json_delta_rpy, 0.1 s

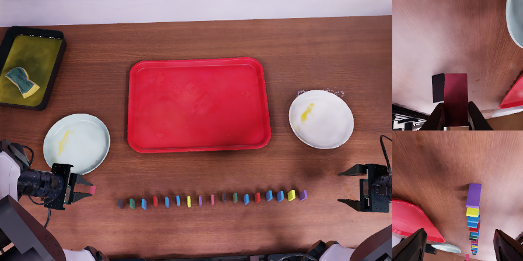R 176 -329 115, 21 52 -83, -98 9 -19, 54. L 201 291 79, 5 -56 -82, 97 -16 16, 19. Camera 27 28 902, 36 -1 -93, -4 -100 0

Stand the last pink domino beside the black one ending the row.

{"left": {"position": {"x": -2.8, "y": -3.0, "z": -3.2}, "rotation": {"roll": -0.7, "pitch": 0.6, "yaw": 0.6}, "grip": 0.14}}
